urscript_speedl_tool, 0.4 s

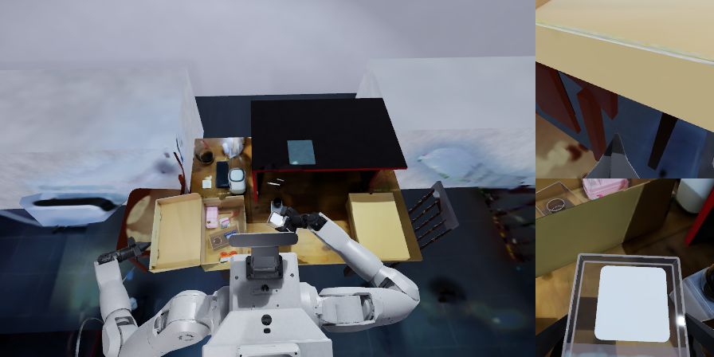R 78 1335 577, -73 63 27, 36 2 93, 83. L -574 1427 495, 79 31 53, 56 1 -83, 0. Camera 1491, 1 85 53, 100 -1 0

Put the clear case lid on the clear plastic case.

speedl(in_tool([0.097, -0.053, 0.092, 0.44, -0.03, -0.37]), a=5) # right
rq_move(34) # right
speedl(in_tool([0.002, 0.003, 0.000, 0.00, 0.00, 0.00]), a=5) # left
rq_move(254) # left
